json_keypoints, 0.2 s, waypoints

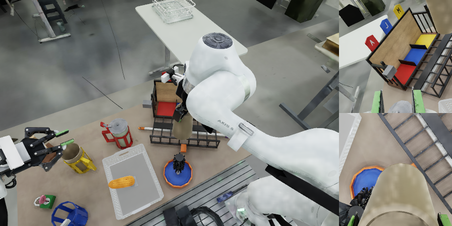R 374 -192 368, 18 9 -98, 40 -92 -1, 70. L 417 201 436, 27 -92 -28, -88 -12 -46, 30. Camera 21 49 943, 53 -27 -80, -45 -89 0
{"right": {"points": [351.8, -202.7, 485.3, 355.7, -150.8, 368.2, 391.8, -233.0, 367.4]}, "left": {"points": [384.6, 311.6, 469.4, 395.1, 198.1, 424.3, 438.7, 203.9, 447.4]}}

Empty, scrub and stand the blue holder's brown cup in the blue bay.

{"right": {"points": [375.3, -217.9, 476.7, 391.1, -186.8, 359.2, 406.1, -234.2, 359.3]}, "left": {"points": [384.4, 311.6, 469.2, 394.8, 198.1, 424.2, 438.9, 203.9, 447.5]}}
